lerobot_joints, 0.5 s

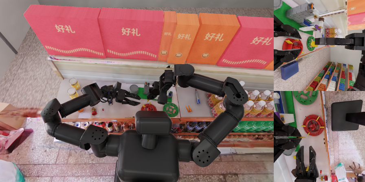R joints -121 -42 108 -112 -14 -23 61, 367 -7 151, 2 36 -93, 3 93 36, 4. L joints -79 76 -93 -121 62 1 -43, 357 65 108, -2 -93 -37, -100 3 -1, 32. Camera -167 46 1088, 53 3 -85, 8 -100 1
{"right_j1.pos": -121.4, "right_j2.pos": -42.1, "right_j3.pos": 108.4, "right_j4.pos": -112.0, "right_j5.pos": -14.0, "right_j6.pos": -23.0, "right_j7.pos": 61.2, "right_grip.pos": 3, "left_j1.pos": -79.1, "left_j2.pos": 76.2, "left_j3.pos": -93.0, "left_j4.pos": -120.9, "left_j5.pos": 61.7, "left_j6.pos": 1.0, "left_j7.pos": -43.3, "left_grip.pos": 31}

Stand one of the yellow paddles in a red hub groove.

{"right_j1.pos": -121.4, "right_j2.pos": -42.1, "right_j3.pos": 108.4, "right_j4.pos": -112.0, "right_j5.pos": -14.0, "right_j6.pos": -23.0, "right_j7.pos": 61.2, "right_grip.pos": 0, "left_j1.pos": -79.2, "left_j2.pos": 76.4, "left_j3.pos": -92.9, "left_j4.pos": -120.8, "left_j5.pos": 61.9, "left_j6.pos": 0.9, "left_j7.pos": -43.4, "left_grip.pos": 31}
